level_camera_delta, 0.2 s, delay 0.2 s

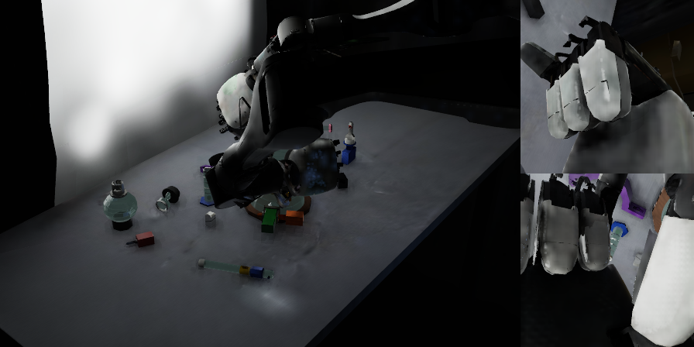R 14 638 1251, 38 92 -3, 92 -38 -8, 29, tips 43 101 69, 46 46 74, 27 74 5, 40 74 -9, 51 73 -27. L 63 628 1064, -2 86 51, 97 -11 23, 19, tips 36 -96 68, 35 -50 69, 12 -75 5, 24 -76 -10, 38 -77 -26. Camera 737, 0 51 86, 100 0 0

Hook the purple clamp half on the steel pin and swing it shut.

R506524516484525516507t500500500r500500500 L493502499499498502506t500500500i500500500l500500500
